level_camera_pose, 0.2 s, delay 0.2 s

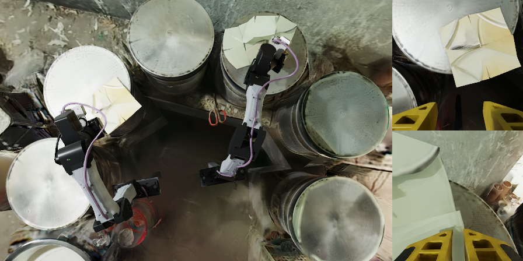R 367 1109 402, 69 44 58, 71 -26 -65, 9. L -359 993 87, -17 90 40, 91 -2 41, 39. Camera 2111, 2 100 7, 100 -2 0
R592777350569544558571474435009 L410748272483590540591498541039

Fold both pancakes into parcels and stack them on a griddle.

R586780352564549560576471442000 L410748272483590540591498541040
